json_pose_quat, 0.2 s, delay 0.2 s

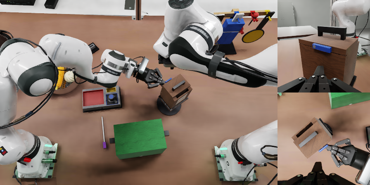R 318 -154 375, 3 -11 -99, 1 99 -11, 0. L 317 -149 202, -34 -92 -20, -94 35 0, 0. Camera -151 -7 1105, 42 0 -91, 2 -100 1
{"right": {"position": [0.318, -0.154, 0.375], "rotation": [0.015, 0.006, 0.998, -0.053], "gripper": 0.000}, "left": {"position": [0.317, -0.149, 0.202], "rotation": [0.518, 0.442, -0.638, 0.360], "gripper": 0.000}}

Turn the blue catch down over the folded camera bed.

{"right": {"position": [0.310, -0.136, 0.358], "rotation": [-0.004, -0.178, 0.979, -0.100]}, "left": {"position": [0.318, -0.149, 0.202], "rotation": [0.519, 0.441, -0.637, 0.360]}}
